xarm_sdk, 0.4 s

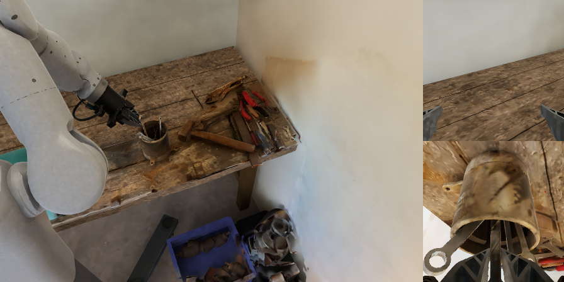R 304 -343 135, -29 -57 -77, 90 -43 -2, 8. L 260 499 221, 84 -48 -26, -50 -87 -1, 83. Camera -357 -321 846, 57 -22 -79, -37 -93 0
right.set_servo_cartesian([303.9, -343.1, 135.2, -178.5, 39.4, 65.4])
right.set_gripper_position(82)
left.set_servo_cartesian([259.9, 499.5, 221.5, -178.5, -74.8, -31.6])
left.set_gripper_position(850)

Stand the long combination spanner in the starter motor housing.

right.set_servo_cartesian([305.2, -339.8, 140.8, -178.5, 39.3, 65.4])
right.set_gripper_position(293)
